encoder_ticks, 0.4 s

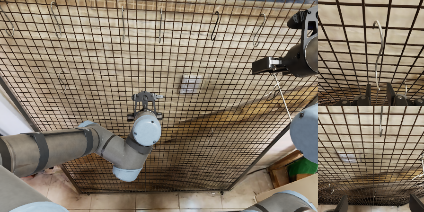R joints -71 -52 -111 -76 81 16, 376 -357 1542, 53 2 -85, 1 -100 -2, 87. L joints -121 -101 -133 -1 111 -28, 440 -15 1220, 65 2 -76, 4 -100 1, 26. Camera -7 -9 1943, 56 -8 -83, -5 -100 6
1240,1453,788,1180,2973,2227,87,668,896,538,2039,3307,1732,26

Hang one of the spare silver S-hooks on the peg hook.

1240,1453,788,1180,2973,2227,87,686,839,556,2077,3300,1743,26
